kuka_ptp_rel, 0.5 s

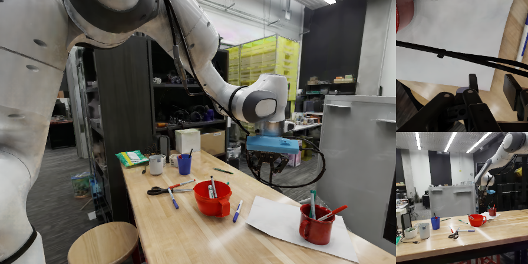R joints -28 20 3 -108 7 134 -43, 598 -260 142, 12 4 -99, -23 97 1, 34. Camera -44 -406 432, 82 54 -20, 54 -84 -1

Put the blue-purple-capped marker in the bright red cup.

PTP_REL {A1 6.62, A2 7.58, A3 -1.12, A4 9.04, A5 -6.15, A6 -11.03, A7 9.13}
GRIP(33.7)
